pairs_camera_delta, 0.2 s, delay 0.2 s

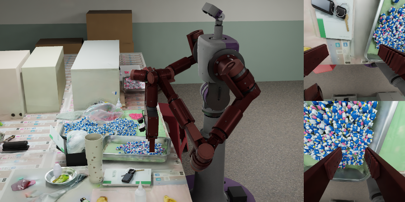R -19 168 1797, -4 96 28, -4 -28 96, 41. L -3 183 1544, -2 93 36, -7 -36 93, 92. Camera 852, 0 -94 -34

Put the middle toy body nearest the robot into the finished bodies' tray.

R: position x=+8 y=-49 z=-6 rotation rx=-0.2 ry=-0.2 rz=+0.1 grip=-1 | L: position x=+0 y=+0 z=+0 rotation rx=+0.0 ry=-0.1 rz=+0.0
